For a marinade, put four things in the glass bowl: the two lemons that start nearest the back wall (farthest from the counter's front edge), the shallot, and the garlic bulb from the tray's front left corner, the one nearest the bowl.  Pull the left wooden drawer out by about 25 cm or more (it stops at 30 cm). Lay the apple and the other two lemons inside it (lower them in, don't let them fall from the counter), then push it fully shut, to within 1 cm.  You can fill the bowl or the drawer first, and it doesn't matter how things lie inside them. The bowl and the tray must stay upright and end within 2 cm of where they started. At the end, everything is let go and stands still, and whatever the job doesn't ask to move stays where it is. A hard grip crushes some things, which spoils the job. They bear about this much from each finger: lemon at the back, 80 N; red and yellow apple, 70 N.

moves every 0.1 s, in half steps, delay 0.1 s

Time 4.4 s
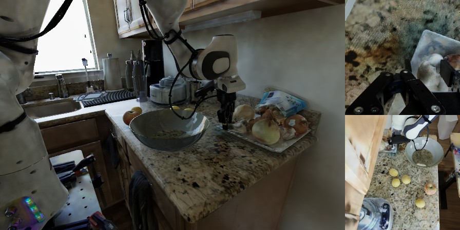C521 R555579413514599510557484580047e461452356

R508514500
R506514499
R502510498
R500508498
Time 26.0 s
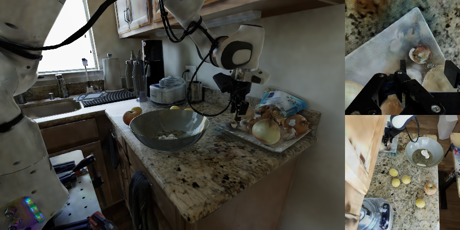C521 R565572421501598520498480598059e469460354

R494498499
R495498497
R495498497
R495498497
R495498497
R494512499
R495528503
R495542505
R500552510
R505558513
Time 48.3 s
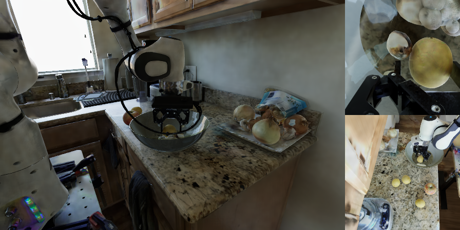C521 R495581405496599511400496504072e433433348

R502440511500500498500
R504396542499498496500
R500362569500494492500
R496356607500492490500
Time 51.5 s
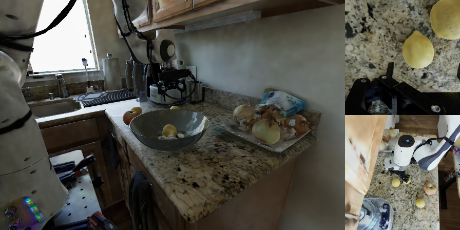C521 R498568471509599514401510491089e447448369

R512584511
R512580519
R514572523507500497500
R512554523507500497500
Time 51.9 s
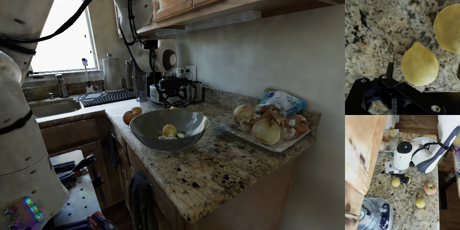C521 R499579470508599512401509491089e450452372

R512540521507500497500
R508522518507500497500
R507508516507500497500
R507500514507500497500
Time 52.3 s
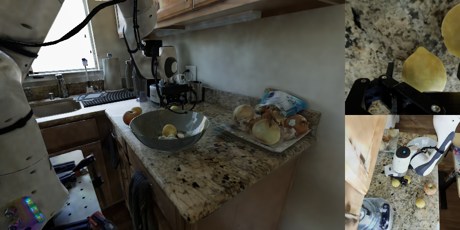C521 R499586472508599512401509491089e453456375

R506496511507500497500
R506498509507500497460
R505500507507500497460
R503502505504500499460
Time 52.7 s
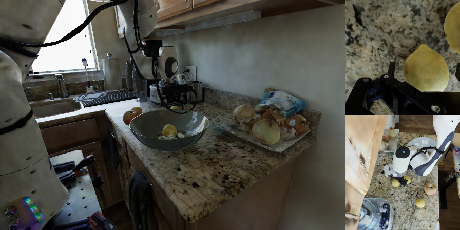C521 R500585473508599513401510491081e453457375

R500502502502500498460
R498502500502500500460
R496500497502500500460
R496502497500500500460
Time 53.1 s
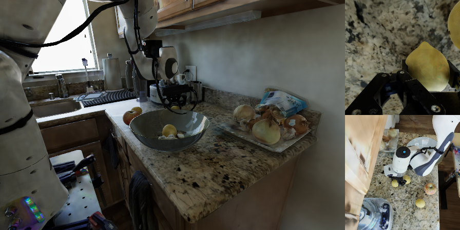C521 R500586474509599514401510491054e453457376

R497502495500500500460
R495484493500500500460
R494466491
R491440486
R488416481
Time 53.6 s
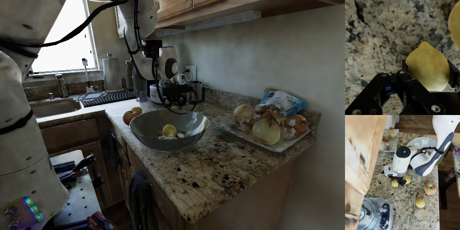C521 R501585474509598515401511491054e453457375

R486410479
R483416474
R483440474495500505490
R483462474495498505490
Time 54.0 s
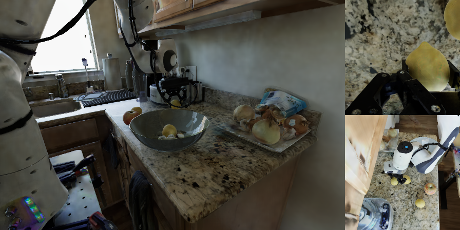C521 R501575474512598517401513493054e450452372

R484476478495498505490
R484484480495496505490
R485484483495496505490
R487482485495496505490
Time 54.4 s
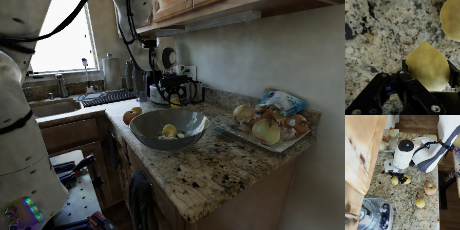C521 R500574473511598516401513493054e449450371

R491482486497496504490
R494484489
R497492493
R499498496
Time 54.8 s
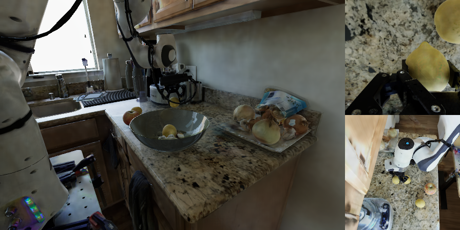C521 R499572471509598515401511491054e448449370

hold
R500504502
R501502504
R503502505
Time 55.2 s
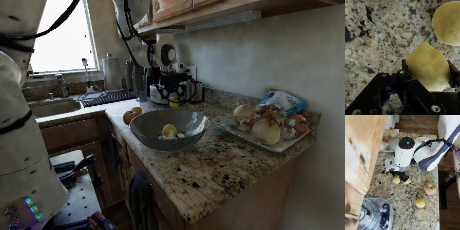C521 R499572470509598515401510491054e447447368

R503502505
R503502505
R503502505
R503502505
R503502505
R498484481498504500490
R495468456498508502490
R484440411496512501490
R472414368494516499490
R463400333492520498490
R456396311493522496490
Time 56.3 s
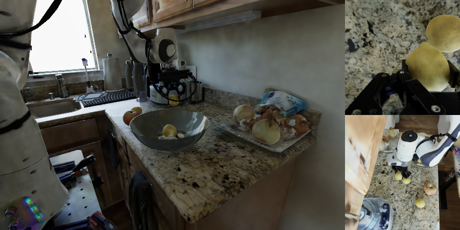C521 R498564459508599514400508499054e440441361

R448412297491526496490
R444430290491528496490
R440468289491528496490
R441498292492528498490
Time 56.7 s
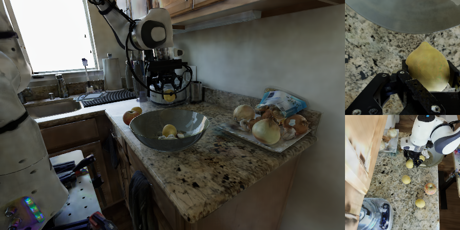C521 R492553433508599510401507512054e421431349

R445534301494526501490
R451560312496524501490
R464576350498520500490
R473584382500516498490
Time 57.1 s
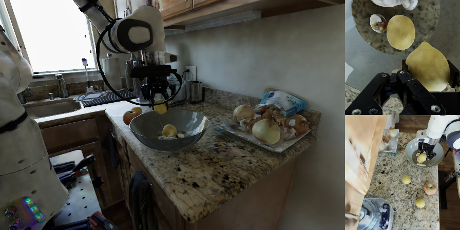C521 R483562406505600505403503524054e408428342

R485578425503510496490
R493568456503506496490
R502554482503502496490
R507546495
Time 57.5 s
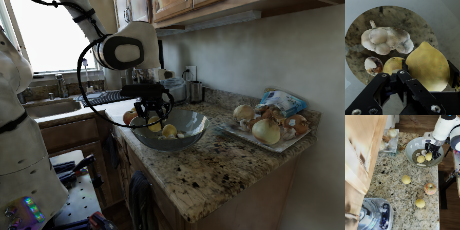C521 R480573395505600504404503529054e409428342

R512530502
R513518505
R513508505
R513502505
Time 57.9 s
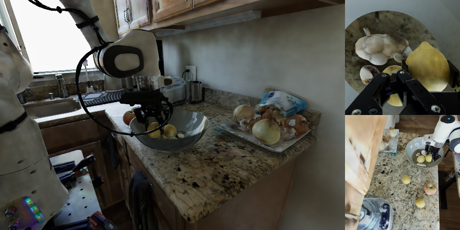C521 R479576395504600505404503529054e413428343

R513500505
R513500505
R511500504501500496519
R508502502500500498519
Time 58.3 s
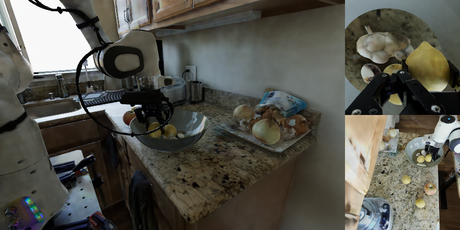C521 R481576395506600505404504529054e413428343

R506502501500500498519
R504500501500502500512
hold
hold
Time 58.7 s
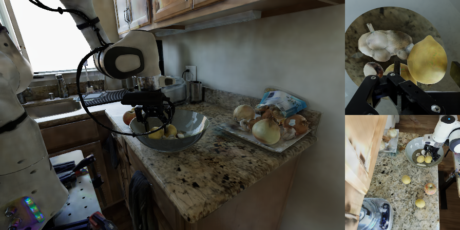C521 R481576395507600506404505528073e414428344

hold
hold
hold
hold
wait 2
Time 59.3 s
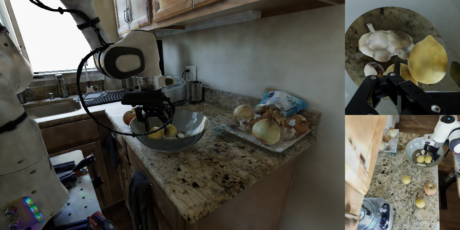C521 R482576395507600506404505529073e414428344

hold
hold
hold
hold
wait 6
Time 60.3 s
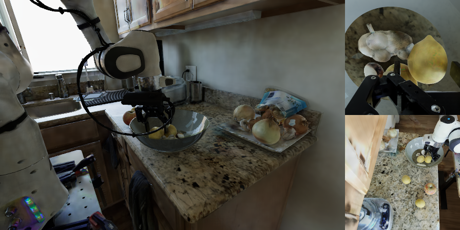C521 R481576395506600506405504530073e414428344

R495472503
R491442504498498498500
R478400526490494498500
R466366548482492498500
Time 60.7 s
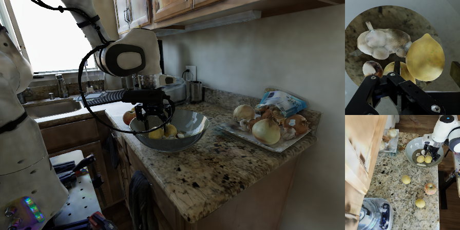C521 R481574396505600504404503529073e411428343

R442368582470490498500
R424386609462486496500
R403432623462484494500
R393472631464482495500
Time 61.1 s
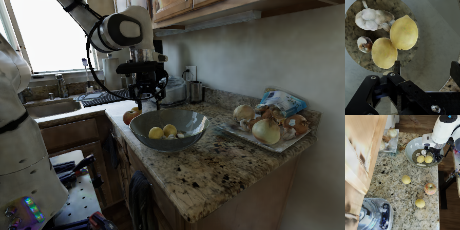C521 R472556408505599489403508522073e401428341

R382512625471480492500
R375538621478480489500
R365560609489478485467
R358572601495476483467
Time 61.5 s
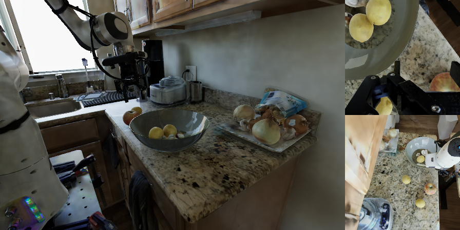C521 R452555428518595474402521507070e405429348

R353580588502474480471
R350584583507472477480
R346592580513470476489
R343598580517468477500
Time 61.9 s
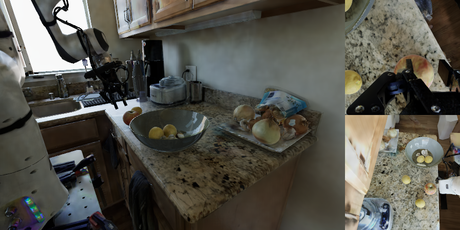C521 R432565439538590480408538493040e414433359

R341604577519464475500
R344608574520462472500
R353614578523458468500
R361618581526454464500
